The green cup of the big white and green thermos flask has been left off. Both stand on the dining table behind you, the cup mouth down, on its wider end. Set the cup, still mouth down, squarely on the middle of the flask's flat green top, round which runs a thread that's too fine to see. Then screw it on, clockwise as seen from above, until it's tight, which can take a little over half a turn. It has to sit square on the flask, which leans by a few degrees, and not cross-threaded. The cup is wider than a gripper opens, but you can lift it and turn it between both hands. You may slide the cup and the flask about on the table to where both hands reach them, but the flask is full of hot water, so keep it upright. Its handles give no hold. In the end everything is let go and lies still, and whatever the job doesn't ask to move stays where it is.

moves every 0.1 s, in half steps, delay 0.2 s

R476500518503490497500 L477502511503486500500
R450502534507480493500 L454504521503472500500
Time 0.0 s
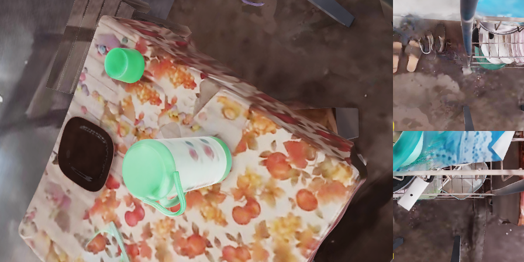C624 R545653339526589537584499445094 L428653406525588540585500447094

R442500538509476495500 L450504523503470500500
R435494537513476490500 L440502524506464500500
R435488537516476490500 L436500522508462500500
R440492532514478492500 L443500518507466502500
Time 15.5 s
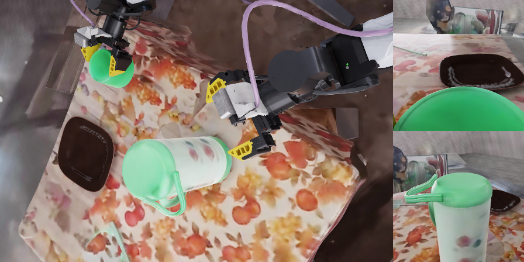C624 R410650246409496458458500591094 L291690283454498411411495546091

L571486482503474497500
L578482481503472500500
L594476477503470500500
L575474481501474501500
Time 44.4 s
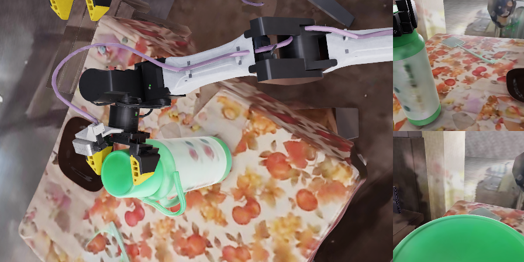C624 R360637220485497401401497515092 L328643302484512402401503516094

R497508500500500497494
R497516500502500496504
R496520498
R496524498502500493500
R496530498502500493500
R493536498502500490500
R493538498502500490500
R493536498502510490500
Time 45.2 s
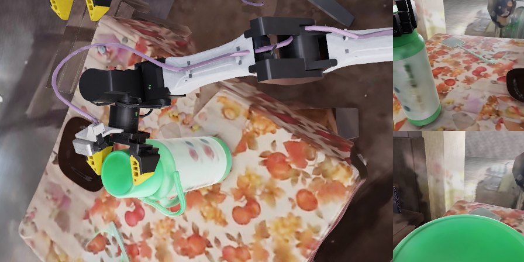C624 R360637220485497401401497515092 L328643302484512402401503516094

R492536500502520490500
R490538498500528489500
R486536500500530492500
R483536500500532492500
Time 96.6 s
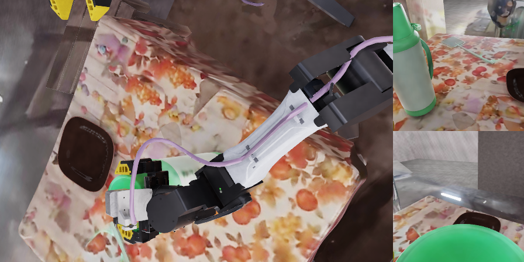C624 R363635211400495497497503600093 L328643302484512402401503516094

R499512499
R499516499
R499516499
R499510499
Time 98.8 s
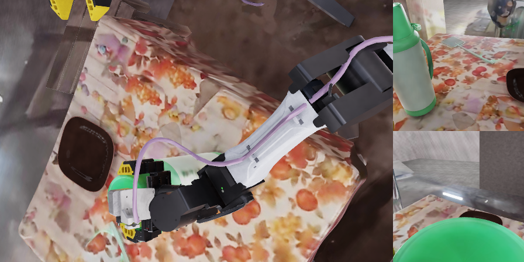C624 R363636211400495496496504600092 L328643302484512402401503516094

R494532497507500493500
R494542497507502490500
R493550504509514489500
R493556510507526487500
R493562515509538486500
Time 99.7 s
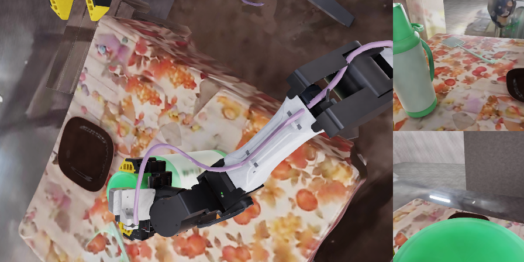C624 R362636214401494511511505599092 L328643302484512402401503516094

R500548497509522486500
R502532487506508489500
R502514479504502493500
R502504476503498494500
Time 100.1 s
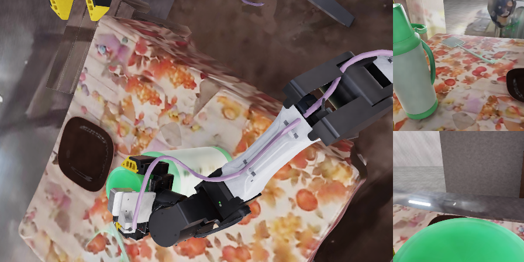C624 R362636215403494522521506598092 L328643302484512402401503516094

R505494473503494497500
R506494475503494497500
R505494476
R506494478
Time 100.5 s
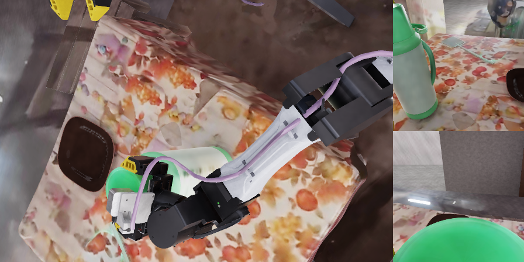C624 R361636215402495521521505598092 L328643302484512402401503516094

R506494478
R508494479
R508494479
R506494480
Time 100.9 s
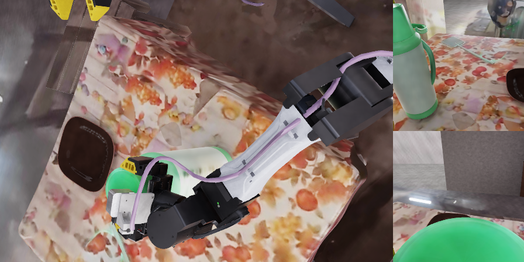C624 R361636215402496521520505598092 L328643302484512402401503516094

R506494480
R505494482
R503494483
R503494486
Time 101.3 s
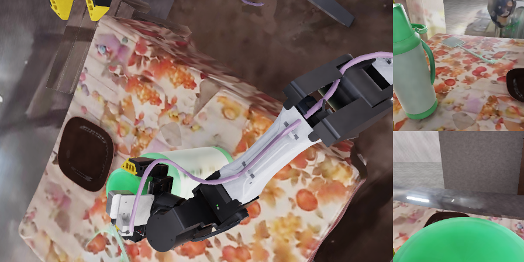C624 R362636214403497522522504597092 L328643302484512402401503516094

R502494487
R500496492
R499496493
R499496496
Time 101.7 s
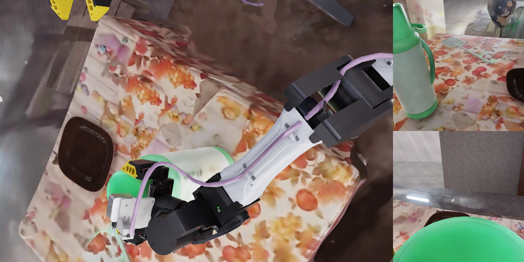C624 R362636213402496522522503598092 L328643302484512402401503516094

R499496496
R499496496
R499496496
hold
hold
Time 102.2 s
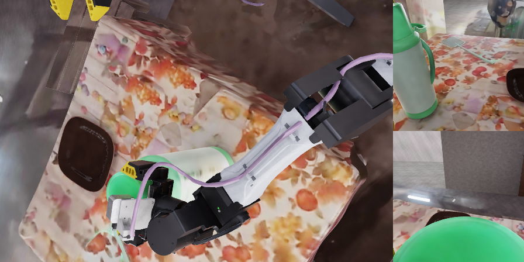C624 R362636213402496521521503598092 L328643302484512402401503516094

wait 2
R498498507
R495498513
R494500514
R494500520
R491502525
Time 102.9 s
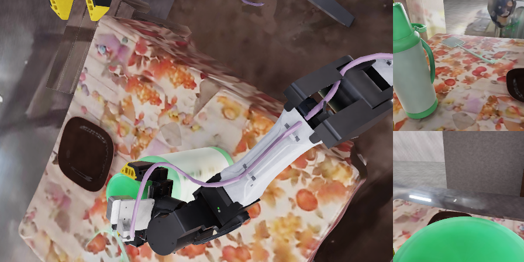C624 R362636212402496520520503598092 L328643302484512402401503516094

R491502528
R492502527
R497502525
R498502524
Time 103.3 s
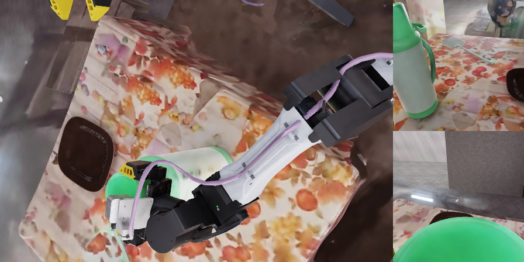C624 R361636213402496518518503598092 L328643302484512402401503516094

R498502524
R498502524
R500500520
R502500514
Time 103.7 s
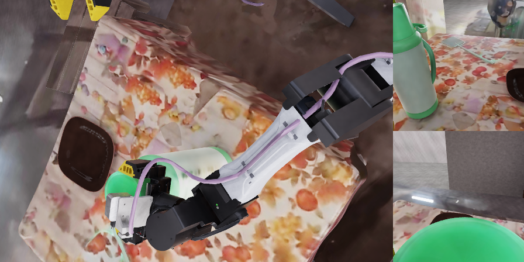C624 R360636214402495519519504598092 L328643302484512402401503516094

R504500510
R503500509
R503500509
R501500507
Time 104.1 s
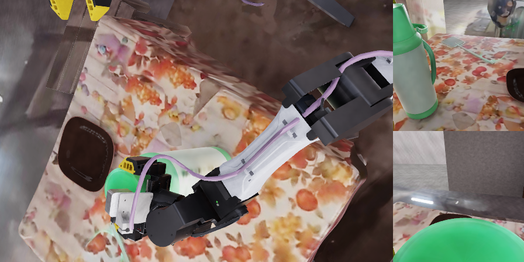C624 R361636215402495519519505598092 L328643302484512402401503516094

R501500507
R500500506
R500500506
R500500506
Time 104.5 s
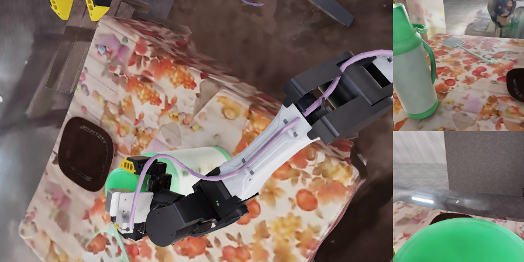C624 R361636215402495519518505598092 L328643302484512402401503516094

R500500506
R500500506
R500500506
R501500504
R500500503
hold
R500500503
R500500503
R500500503
hold
R500498503501502499514
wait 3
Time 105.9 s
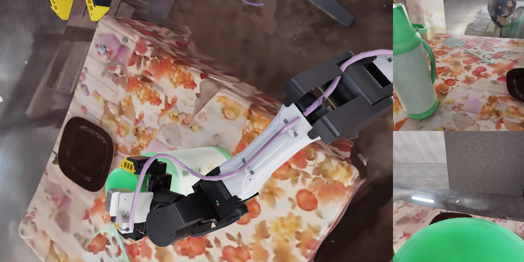C624 R361636215402496518518504598093 L328643302484512402401503516094

hold
hold
hold
hold
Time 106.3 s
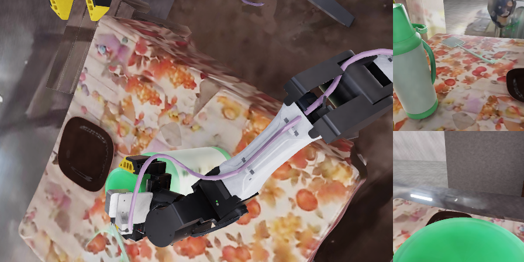C624 R361636215402497518518502598094 L328643302484512402401503516094

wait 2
R499500501497502503494
R499500501497502503494
R499500501497502503491
R499500501497502503494
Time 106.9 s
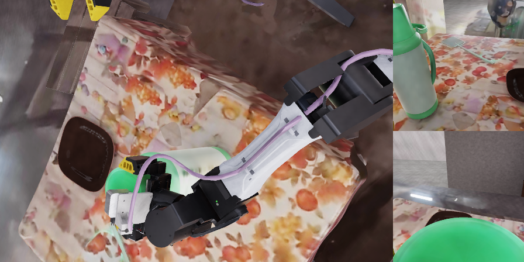C624 R361636215402497518518502598092 L328643302484512402401503516094

R499500501497502503494
R497512500499502501504
R496522498499502499500
R494534497502502496500
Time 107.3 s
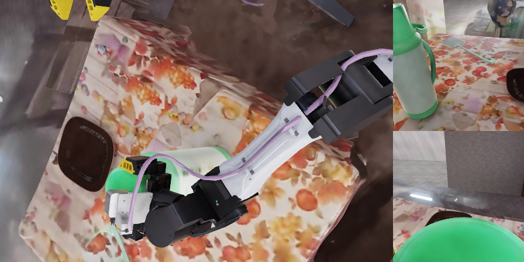C624 R361636215402497518518502598092 L328643302484512402401503516094

R493544496503500494500
R493550498504510493500
R493558501506518492500
R493564504504526490500
R493570504507530487500
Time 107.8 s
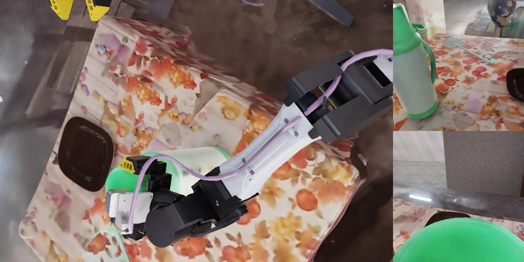C624 R361636215402496521520503598092 L328643302484512402401503516094

R494570500506530486500
R496570496506528486500
R496558490506518486500
R496548484506508489500
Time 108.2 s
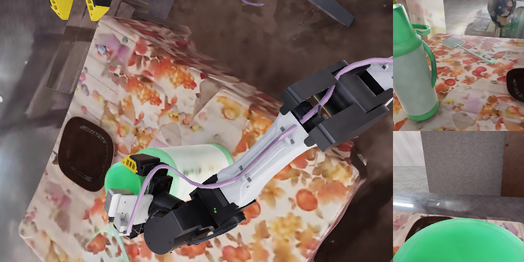C624 R361636218406495535534504594092 L328643302484512402401503516094

R499534479503500492500
R499516476502496496500
R501506475500492497500
R501496475499490499500
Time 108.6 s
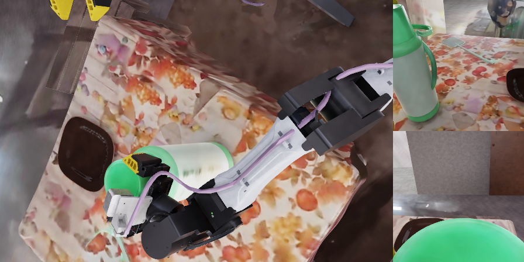C624 R361636219409495541541504591092 L328643302484512402401503516094

R502496476499488499500
R502496476500488500500
R502496476500490500500
R502496476500490500500
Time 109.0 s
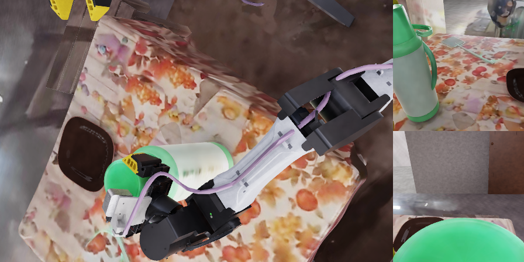C624 R360636219409496541541504591092 L328643302484512402401503516094

R502496476500490500500
R502496476500490500500
R502496476500490500500
R502496476500490500500
R502496479499492501500
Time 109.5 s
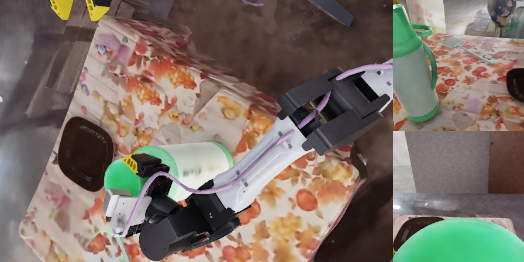C624 R361636219409497541541504591092 L328643302484512402401503516094

R502496484499494501500
R499496490497494503500
R499496490497494503500
R500496492497496503500
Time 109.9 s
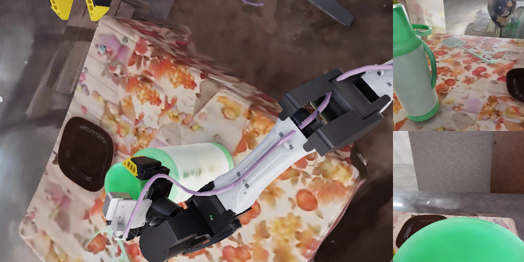C624 R361636217408497539539503592092 L328643302484512402401503516094

R500496492497496503500
R500496492
R500496492
R500496492
R500496492
R500498492
R502498493
R500498494
R500498494
R500498494
R500498494
R500498494
R500498494
R500498494
R500498494
R500498497
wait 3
R494498506497498503514
R490498512
R491488514
R491494525517506486500
R488496534525510479500
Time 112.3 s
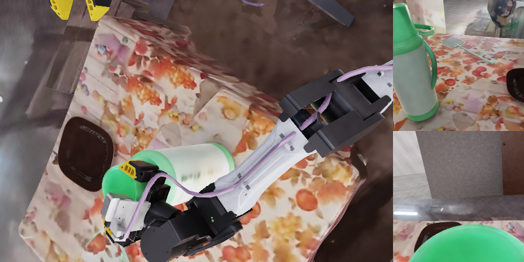C624 R361632214407493535534516593094 L328643302484512402401503516094

R486508544530516474500
R483530555536514468500
R482548556542510466500
R480558558545498466500
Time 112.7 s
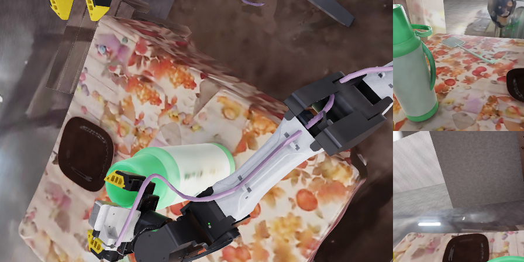C624 R363621210405487527523526594094 L328643302484512402401503516094

R484550565543490470500
R488538572540484476500
R485530577537482481500
R482532577536480483500
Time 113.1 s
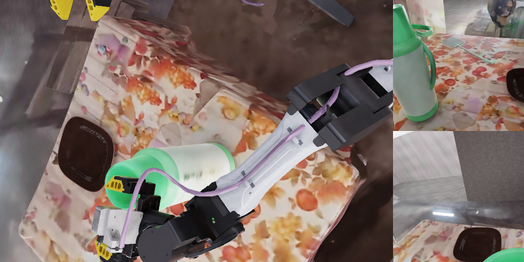C624 R364623206401488508506518598094 L328643302484512402401503516094

R481538570536478483500
R480548563536476483500
R480554563536476483500
R480558563534476484500
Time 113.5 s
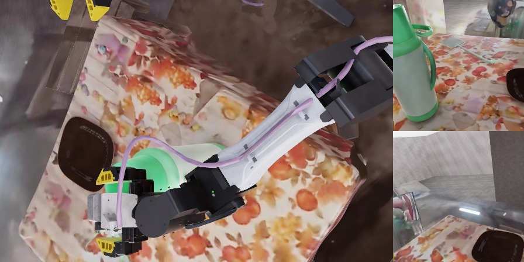C624 R364620208402485487485515598094 L328643302484512402401503516094

R479560565536476485500
R480560563534476487500
R480562563531476487500
R480566563530476488500
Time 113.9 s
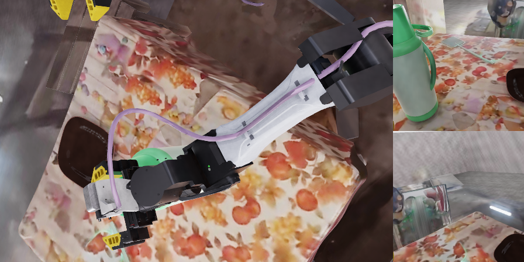C624 R365621208409485463461510591094 L328643302484512402401503516094

R479570562530476488500
R477572563529480489500
R474574563527484488500
R470580559526490487500
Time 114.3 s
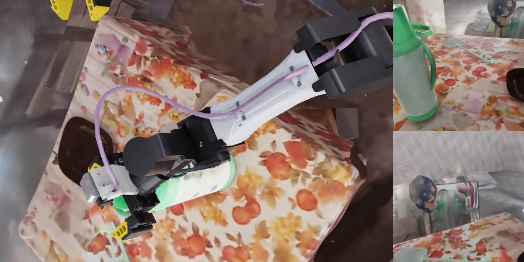C624 R366621209421484441439505579094 L328643302484512402401503516094

R465584559524502485500
R456584558522514482500
R449586560522522479500
R443588562522528479500
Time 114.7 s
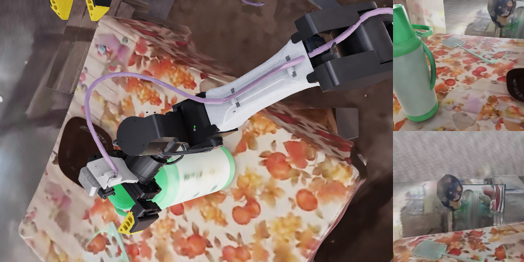C624 R369620209434483427426500567094 L328643302484512402401503516094

R439588566520532478500
R437588568520532478500
R442588561520532478500
R452580543519526479500
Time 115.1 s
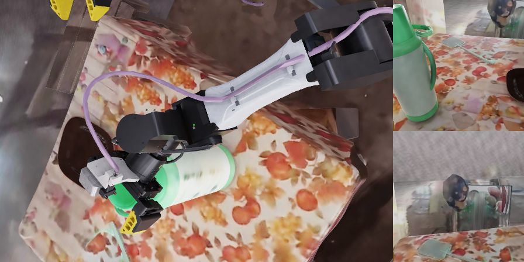C624 R369621210436483425424499565094 L328643302484512402401503516094

R468562522515518483500
R481542509509512486500
R490528504504508490500
R496516501502504493500
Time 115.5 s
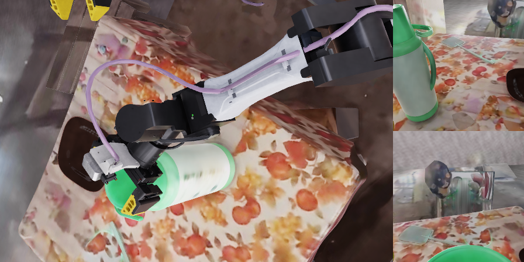C624 R364628216428491431431499572094 L328643302484512402401503516094

R500506500
hold
R503496497
R503494497
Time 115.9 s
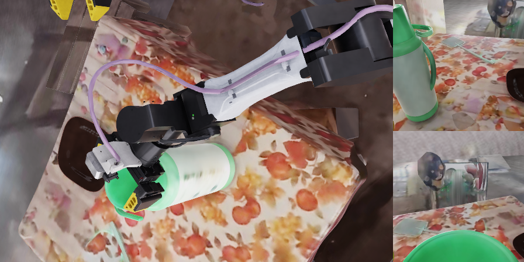C624 R362632217425496434434500575094 L328643302484512402401503516094

R501494499
R501494499
R501494499
R503494497
R503494497
R501494499
R504496499
R504498496
R504504496
R502510496
R500514494
R499512493
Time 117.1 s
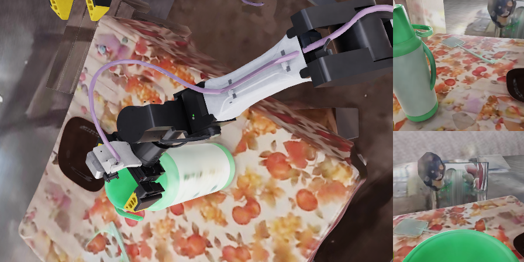C624 R362632217425496434434500575094 L328643302484512402401503516094

R497512491
R496518490
R495522489
R496522487
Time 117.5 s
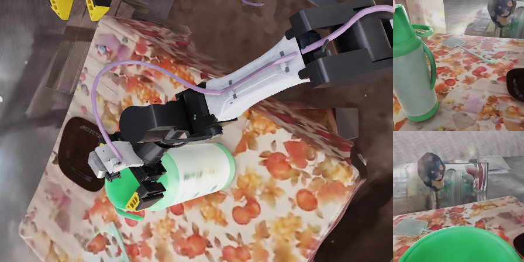C624 R362633217425495434434500575094 L328643302484512402401503516094

R497516489
R499514490
R500514492
R500514492
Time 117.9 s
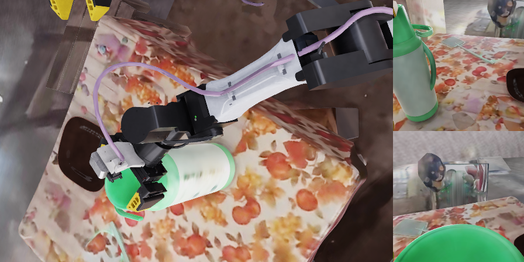C624 R362634217426494433433500575094 L328643302484512402401503516094

R499514493
R499514493
R499510496
R500504500
hold
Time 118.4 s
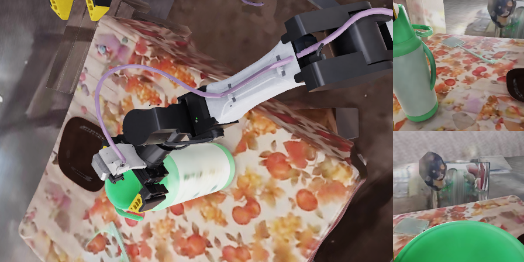C624 R361637216426496433433500574094 L328643302484512402401503516094

R501494501
R501494501
R501494501
R501494501
R501494501
R501494501
R501494501
R501494501
R501494501501500501494
R501494501501500501494
R501494501501500501490
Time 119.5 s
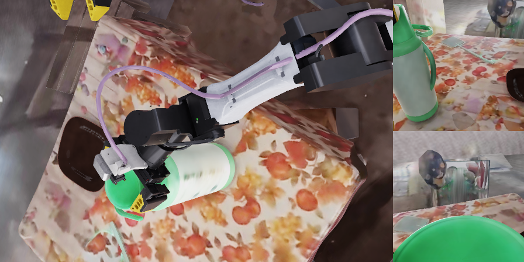C624 R361637216426496433433501574093 L328643302484512402401503516094

R501494501501500501494
R501494501501500501494
R499502501500500500494
R499512501501500499504
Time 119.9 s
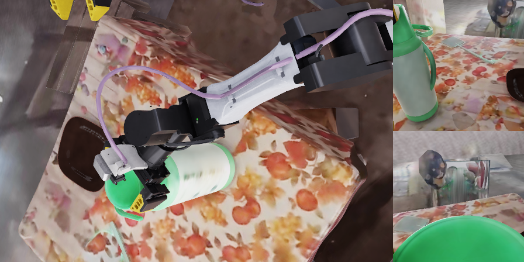C624 R361637216426496433433501574092 L328643302484512402401503516094

R496520501502500496500
R494528500
R493536501504500493500
R492544500503500492500
R487552504504512490500
R484558507505522487500
R481564509505532485500
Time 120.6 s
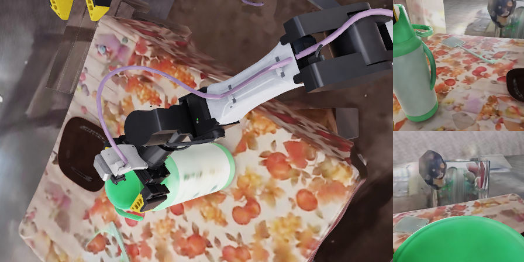C624 R361637216426495433433500574092 L328643302484512402401503516094

R477570514508538482500
R477570516508540482500
R477570519508540482500
R480560522508532482500
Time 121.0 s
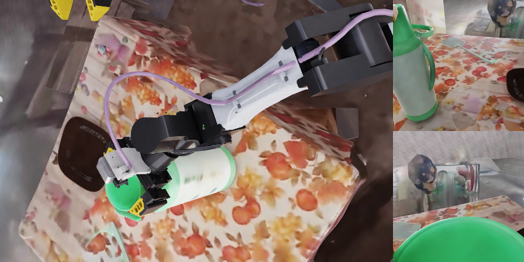C624 R362637215419493442441501581092 L328643302484512402401503516094

R480550522507524485500
R485534519506516489500
R493518515506510492500
R494508514504506493500
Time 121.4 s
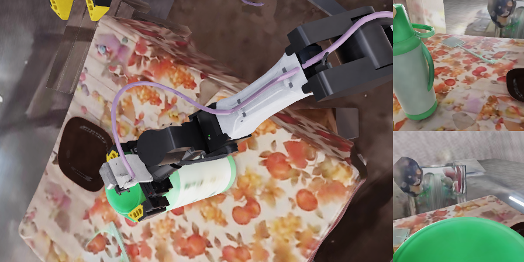C624 R362637214415493448447501585092 L328643302484512402401503516094

R497498514504504496500
R497498514504504496500
R495498513504504496500
R495498513504504496500
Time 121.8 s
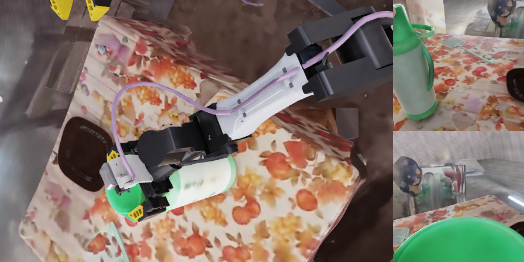C624 R362637214415493448448501585092 L328643302484512402401503516094

R495498513503504497500
R495498513
R495498513
R495498513
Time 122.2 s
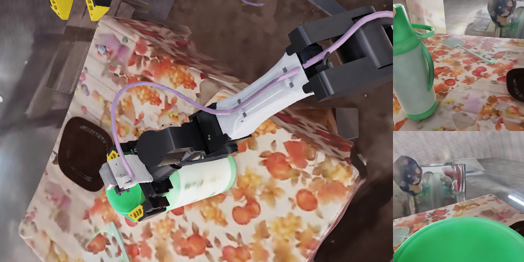C624 R362637214415493448448501585092 L328643302484512402401503516094

R495498513
R495498513
R497498511
R496498510
